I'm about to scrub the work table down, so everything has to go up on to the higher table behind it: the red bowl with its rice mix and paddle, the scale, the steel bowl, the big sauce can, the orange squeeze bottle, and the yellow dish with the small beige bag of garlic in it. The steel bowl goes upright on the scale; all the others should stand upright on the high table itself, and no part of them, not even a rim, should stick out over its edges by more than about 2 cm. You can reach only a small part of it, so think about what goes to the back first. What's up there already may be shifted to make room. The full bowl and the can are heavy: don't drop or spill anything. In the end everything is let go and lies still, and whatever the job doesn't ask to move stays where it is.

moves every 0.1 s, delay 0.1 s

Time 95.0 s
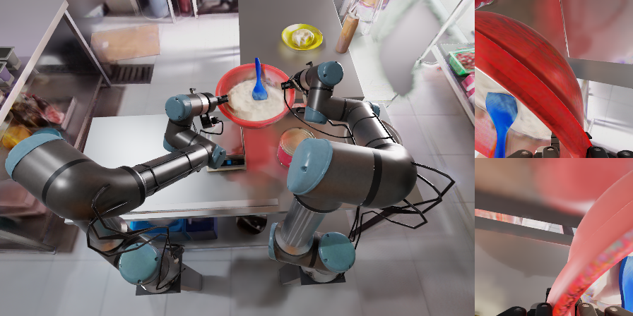C562 R550708450473577558406492467018 L484707430537565567410541510023

R523497516 L518498515
R523497516 L518499515
R523497516 L518499516
R523497516 L518499516
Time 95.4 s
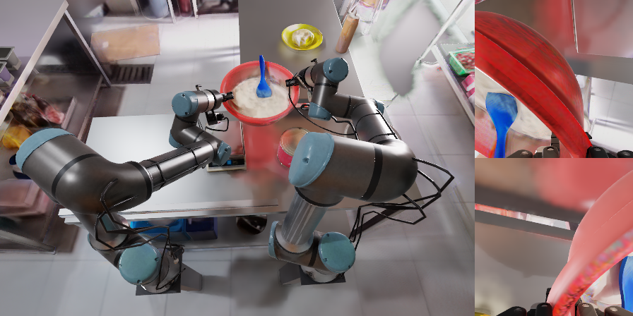C562 R555708453473577558406492466018 L488707433537565567410541510023

R522497515 L517499515
R522497515 L517499515
R522497515 L518499515
R523497515 L518499515
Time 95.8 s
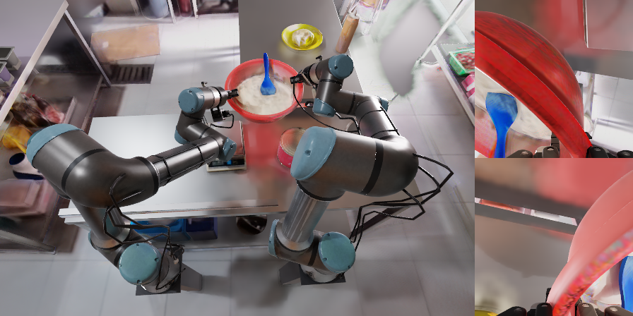C562 R560708457473577558406492466018 L493707437537565567410541510023

R523497516 L518499515
R523498516 L518499516
R523498516 L518499516
R523498516 L518499516
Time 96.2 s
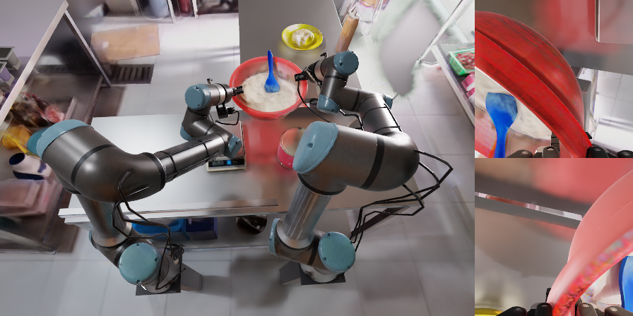C562 R564708461473576558406492466018 L498707440537565567410541510023

R522497515 L518499515
R523497515 L518499515
R523497515 L518499515
R523497515 L518499515
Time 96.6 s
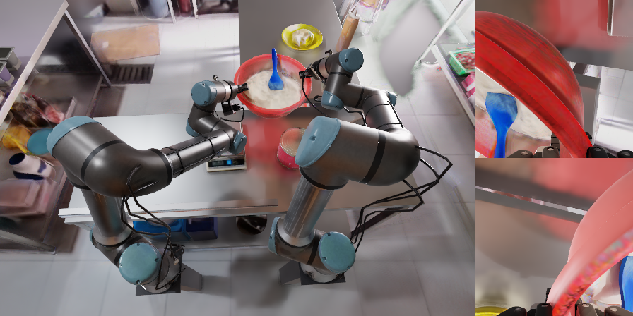C562 R568708464473576558406492466018 L502707443537565567410541510023

R523498515 L518499515
R523498515 L518499515
R523498515 L518499516
R523497516 L518499516
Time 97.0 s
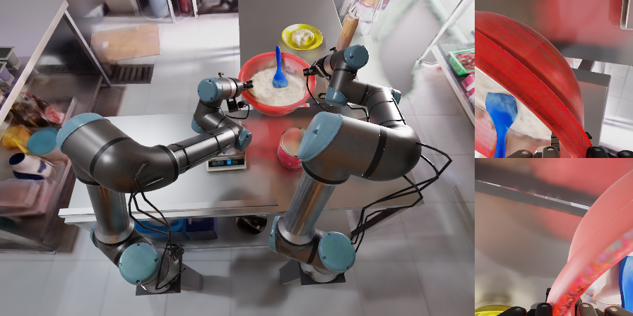C562 R573708467473576558406492466018 L506707447537565567410541510022

R522497515 L517499515
R522497515 L517499515
R522498515 L518499515
R523498515 L518499515
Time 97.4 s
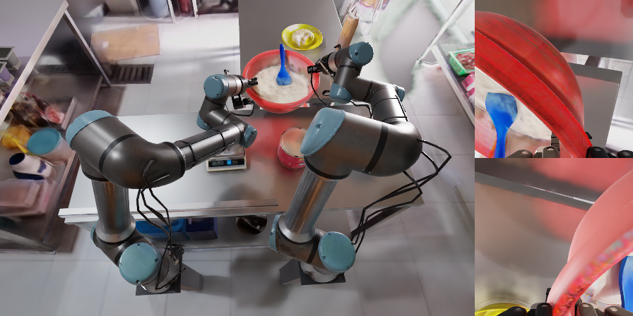C562 R578708471473576558406492466018 L511707451537565567410541510022

R523498515 L518499516
R523497515 L518499516
R523497515 L518499516
R523497515 L518499516
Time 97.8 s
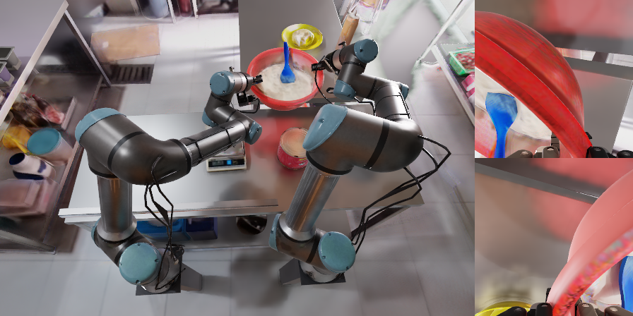C562 R582708474473576558406492467018 L516707454537565567410541510022

R522497515 L518499515
R522498515 L518499515
R523498515 L518499515
R523498515 L518499515
